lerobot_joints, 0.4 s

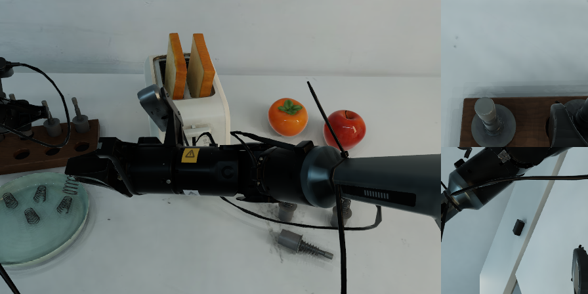R joints 42 122 -83 -61 -43 109, 337 191 175, 16 97 -16, 39 -22 -89, 14. L joints 11 123 -86 -4 10 2, 567 394 67, 72 13 -69, 17 -99 0, 25. Camera 19 29 507, 73 -2 -68, -1 -100 2
{"right_j1.pos": 41.7, "right_j2.pos": 122.3, "right_j3.pos": -83.2, "right_j4.pos": -61.1, "right_j5.pos": -43.1, "right_j6.pos": 108.6, "right_grip.pos": 14, "left_j1.pos": 10.8, "left_j2.pos": 122.7, "left_j3.pos": -86.5, "left_j4.pos": -4.1, "left_j5.pos": 10.0, "left_j6.pos": 1.6, "left_grip.pos": 25}

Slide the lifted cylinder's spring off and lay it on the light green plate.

{"right_j1.pos": 41.7, "right_j2.pos": 122.3, "right_j3.pos": -83.2, "right_j4.pos": -61.1, "right_j5.pos": -43.1, "right_j6.pos": 108.6, "right_grip.pos": 9, "left_j1.pos": 10.8, "left_j2.pos": 124.3, "left_j3.pos": -86.3, "left_j4.pos": -6.0, "left_j5.pos": 7.7, "left_j6.pos": 3.6, "left_grip.pos": 0}
